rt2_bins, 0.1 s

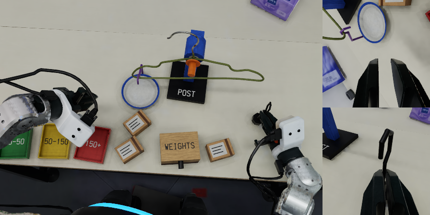R 367 -183 61, 81 51 -30, 53 -85 1, 4. L 272 205 120, 54 -35 -77, -63 43 -64, 15. Camera 82 -9 712, 34 10 -94, 27 -96 0

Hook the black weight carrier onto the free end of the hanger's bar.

0 128 128 127 128 128 128 255 128 128 128 128 128 128 206
